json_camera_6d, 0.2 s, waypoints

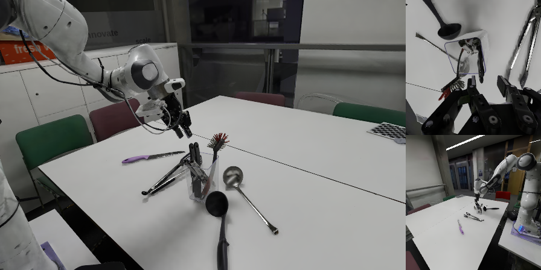R -68 -1 929, 41 83 38, -72 4 69, 45. Camera 639, -6 -90 -42
{"arm": {"position": [-0.068, -0.001, 0.929], "rotation": [-0.556, 0.564, -0.611, -0.721, 0.039, 0.692], "gripper": 0.045}}

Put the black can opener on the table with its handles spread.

{"arm": {"position": [-0.068, 0.000, 0.927], "rotation": [-0.559, 0.562, -0.609, -0.718, 0.040, 0.695], "gripper": 0.044}}
